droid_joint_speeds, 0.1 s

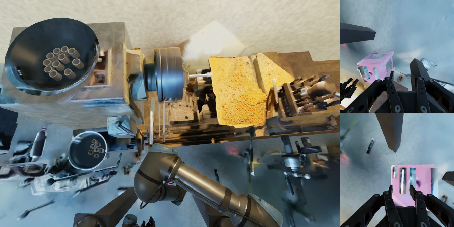R joints -28 -187 -111 19 93 -151, 241 -102 348, -15 -11 -98, -53 85 -1, 54. L joints -195 -191 -126 43 109 42, -101 113 422, 31 -2 -95, -50 85 -18, 54. Camera 343 -60 1646, 27 2 -96, 1 -100 -1

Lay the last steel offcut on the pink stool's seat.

[-0.87, -0.55, 0.19, 0.73, -0.15, -0.70, 0.39, 0.00, 0.00, 0.00, 0.00, 0.00, 0.00, 0.39]
